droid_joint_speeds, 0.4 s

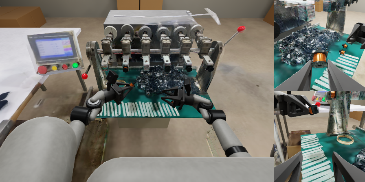R joints 8 20 1 -95 17 -8 -77, 516 -75 141, 24 97 0, 97 -24 -1, 45. L joints 18 29 2 -125 16 13 -45, 529 97 182, 60 -78 -14, -79 -61 0, 24. Torso joints 629. Base. Camera 63 58 629, 70 0 -71, 0 -100 0

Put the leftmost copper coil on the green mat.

[-0.33, -0.12, -0.16, 0.52, 0.27, -0.20, -0.52, 0.49, -0.29, -0.12, -0.22, 0.66, 0.07, -0.56, -0.67, 0.79, 0.000, 0.000, 0.000, 0.000]
